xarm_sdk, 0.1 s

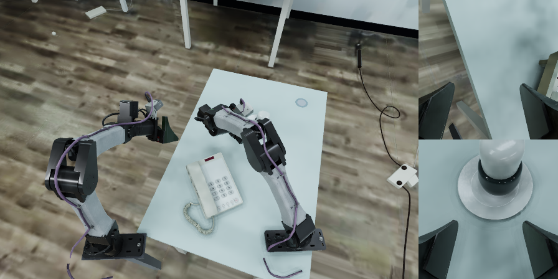R 457 -178 56, 47 -77 -42, -86 -51 -4, 86. L 402 134 91, 41 -73 -55, -57 -67 48, 87. Camera -144 -31 905, 54 0 -84, -3 -100 -2
right.set_servo_cartesian([457.2, -178.3, 56.2, -175.2, -65.0, -63.7])
right.set_gripper_position(843)
left.set_servo_cartesian([402.2, 134.3, 91.1, 139.0, -43.4, -9.3])
left.set_gripper_position(849)

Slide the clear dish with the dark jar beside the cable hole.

right.set_servo_cartesian([445.6, -179.9, 56.6, -179.9, -67.9, -61.0])
right.set_gripper_position(850)
left.set_servo_cartesian([404.8, 129.7, 120.8, 136.9, -47.6, -8.5])
left.set_gripper_position(850)
